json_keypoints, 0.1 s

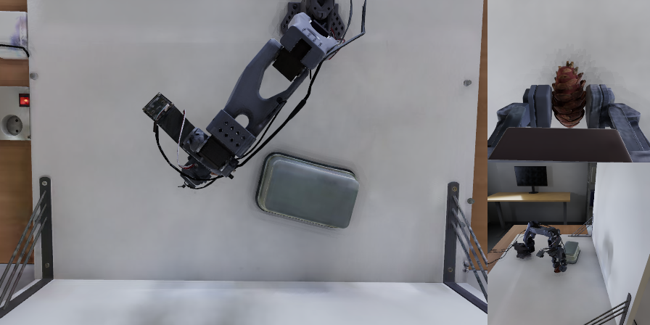R 210 -173 40, 11 -12 -99, -73 67 -16, 33. Camera 173 -120 618, 7 1 -100, -1 100 1
{"arm": {"points": [196.9, -158.1, 158.7, 229.0, -190.6, 44.6, 190.3, -155.3, 36.0]}}

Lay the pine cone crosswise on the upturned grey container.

{"arm": {"points": [201.1, -122.0, 201.0, 239.7, -154.5, 90.9, 215.0, -135.1, 81.4]}}
